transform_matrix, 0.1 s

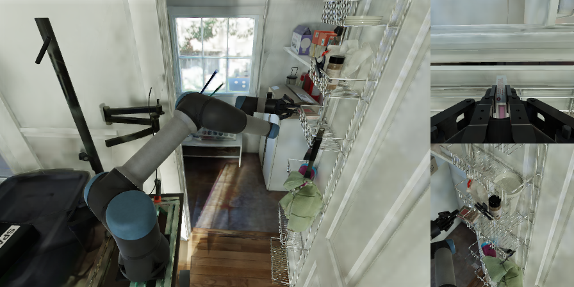R 649 544 254, 95 -32 0, 0 0 100, 12. Camera 196 -374 659, 5 84 -54, 100 -6 0
matrix: 0.319 0.004 0.948 0.649 0.948 0.004 -0.319 0.544 -0.005 1.000 -0.002 0.254; gripper: 0.012

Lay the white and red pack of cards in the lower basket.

matrix: 0.331 0.004 0.944 0.648 0.944 -0.006 -0.331 0.527 0.004 1.000 -0.005 0.258; gripper: 0.000
